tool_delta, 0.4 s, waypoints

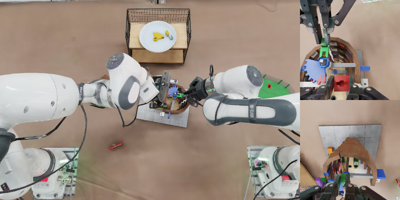R 133 880 323, -48 87 12, -21 2 -98, 11. L 37 891 302, 49 87 -9, -20 2 -98, 26. Camera 1065, -3 95 32, 100 3 0

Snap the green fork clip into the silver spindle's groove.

R499499503500500500489 L500500500500500500474
